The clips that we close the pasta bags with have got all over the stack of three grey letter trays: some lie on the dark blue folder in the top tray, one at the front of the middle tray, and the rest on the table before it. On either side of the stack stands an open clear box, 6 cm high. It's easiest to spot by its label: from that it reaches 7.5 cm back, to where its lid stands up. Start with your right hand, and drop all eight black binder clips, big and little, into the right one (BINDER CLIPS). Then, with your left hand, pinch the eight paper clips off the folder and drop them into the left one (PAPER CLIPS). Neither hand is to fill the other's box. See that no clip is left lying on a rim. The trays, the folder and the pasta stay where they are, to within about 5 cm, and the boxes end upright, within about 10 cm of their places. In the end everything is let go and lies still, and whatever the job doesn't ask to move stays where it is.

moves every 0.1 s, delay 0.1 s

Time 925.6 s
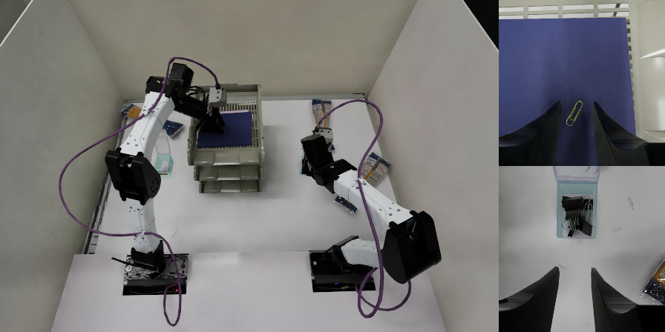C560 R554708370512568572599499485029 L479680389584555501501501400029

L496512501
L496512501
L496510501
L496508501
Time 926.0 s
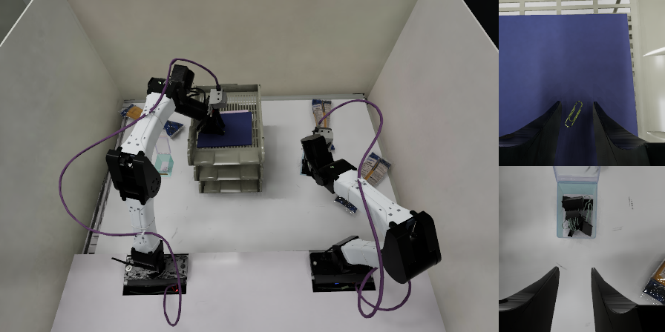C560 R554708370512568572599499485029 L479682389583555501500501400029

L496507501
L495507501498499500495
L495507501498499500495
L495506501499499501492
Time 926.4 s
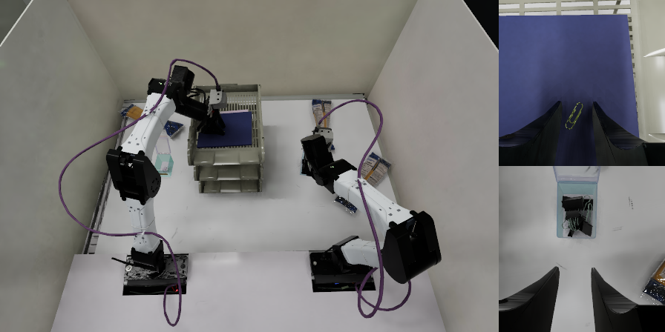C560 R554708370512568572599499485029 L479683389584554500500500400026

L495506501499499502492
L495506502500499503492
L496506502500499503492
L496506502500499503493
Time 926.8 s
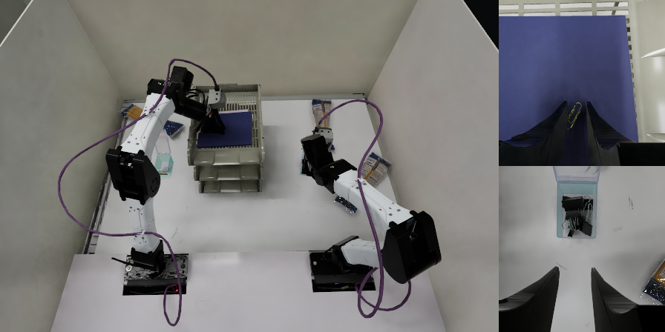C560 R554708370512568572599499485029 L479683389585552499500499400016

L496506501500499503494
L496505501500499503495
L496505501500499503495
L497505502500499503495
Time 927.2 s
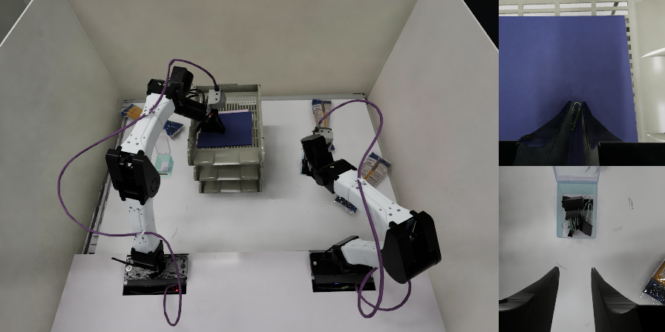C560 R554708370512568572599499485029 L479683389585552499500499400009

L497505501500499502495
L497505501500499502495
L497498501500499502506
L497493501
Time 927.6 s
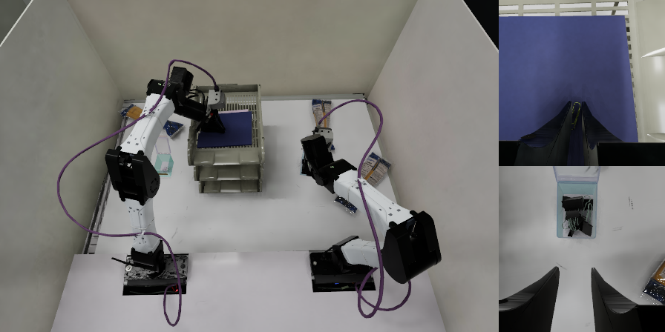C560 R554708370512568572599499485029 L479683388585552500500500400008

L497493501
L498493501
L502494499
L503494498497501498500
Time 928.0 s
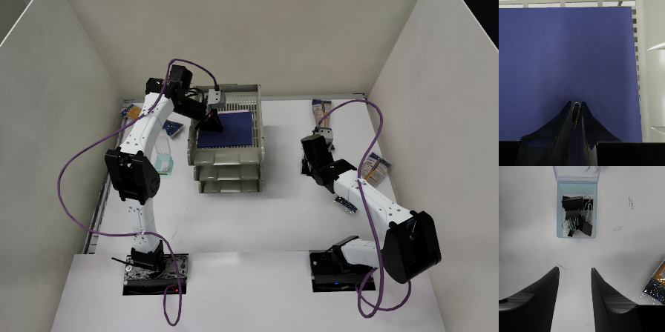C560 R554708370512568572599499485029 L478683390583556502501502400008

L503494497497501497500
L504494498498501497500
L504494497498501497500
L504494498499501497500
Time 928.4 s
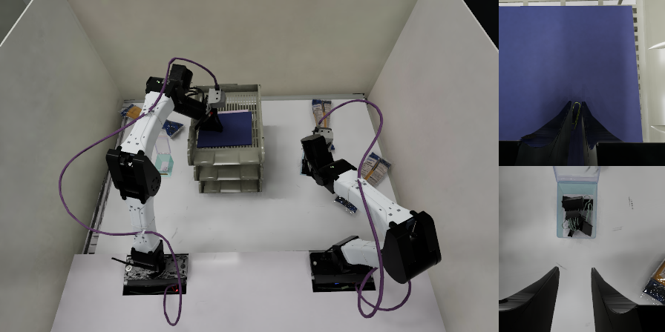C560 R554708370512568572599499485029 L477683390582557501501501400008

L504494498499501497500
L504494498499501497500
L504494498500501497500
L504494498500501497500
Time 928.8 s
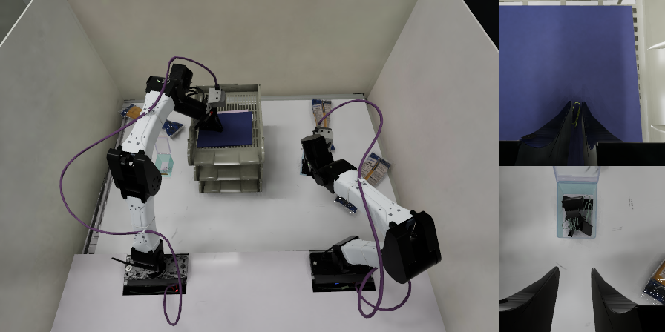C560 R554708370512568572599499485029 L477683390582557501501499400008

L504495498
L504495498
L503495498
L503496499
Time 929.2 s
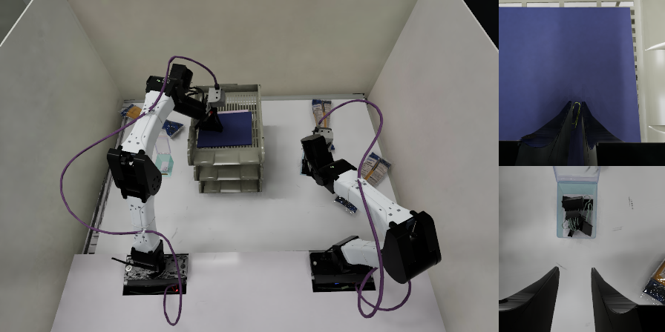C560 R554708370512568572599499485029 L478682389583556500501499400008

L502497499
L501497499
L501498500
hold
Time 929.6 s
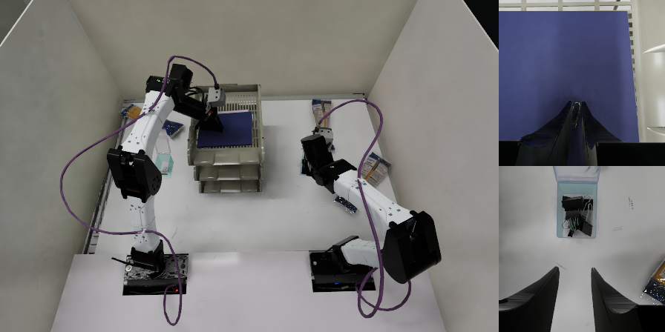C560 R554708370512568572599499485029 L478682389584555500501498400008

L500494500502500500500
L500490500504500499500
L500482500506500499500
L500474500509500498500
L498465503512498499500
L496458505515497500500
L479444508520489503500
L463435511523481506500
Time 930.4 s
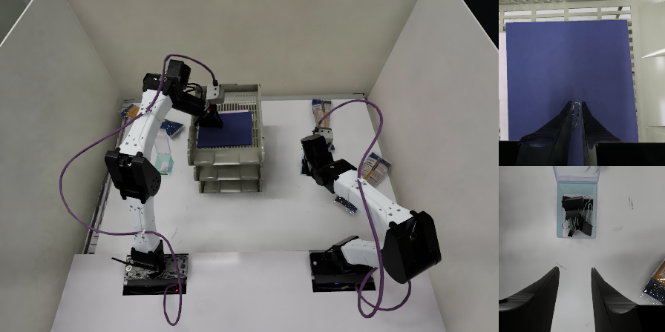C560 R554708370512568572599499485029 L478676390585553504501505400008

L436444509520470510500
L416457508516461513500
L406490503507456513500
L404514503501454512500
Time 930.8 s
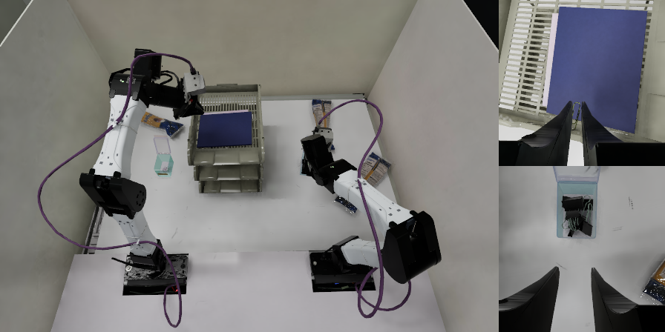C560 R554708370512568572599499485029 L458658389575555537528524407008

L412540502497456509500
L418551502496458507500
L428560500496462505500
L435562501497466504500
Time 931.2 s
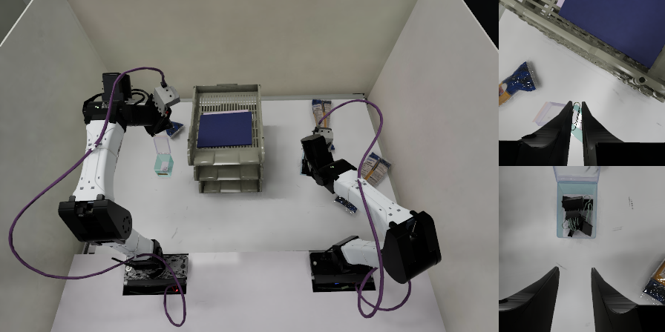C560 R554708370512568572599499485029 L437672384556563553557517420008

L444566502497470503500
L450569504496473502500
L459570509494478502500
L466568513493481501500
